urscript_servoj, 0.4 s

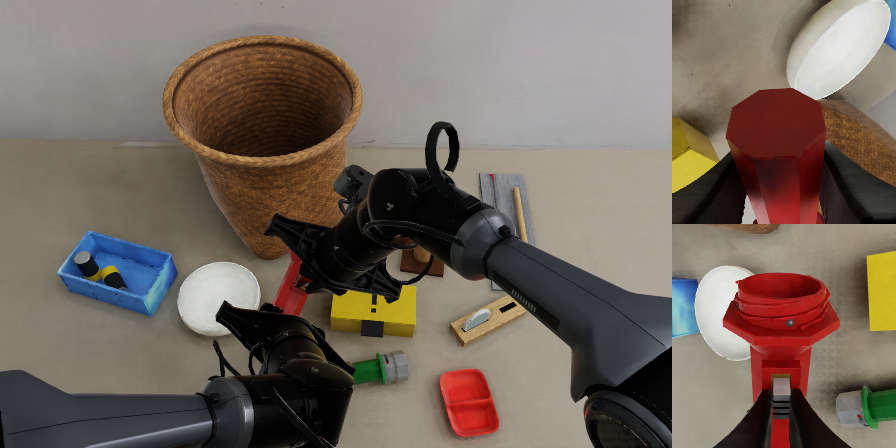R joints 36 112 -84 24 46 34, 353 13 158, 18 47 -87, -21 -84 -50, 8. L joints -63 110 -65 60 58 108, 315 49 112, 69 24 -68, 20 84 50, 34. Camera -15 -27 723, 63 1 -78, 2 -100 0
servoj([0.6289, 1.9469, -1.4740, 0.4255, 0.8092, 0.6008]) # right
rq_move(235) # right
servoj([-1.0925, 1.9213, -1.1415, 1.0417, 1.0060, 1.8826]) # left
rq_move(168) # left

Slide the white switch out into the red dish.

servoj([0.6743, 1.9267, -1.4304, 0.4351, 0.8107, 0.6214]) # right
rq_move(244) # right
servoj([-1.0907, 1.9221, -1.1452, 1.0446, 1.0051, 1.8758]) # left
rq_move(255) # left
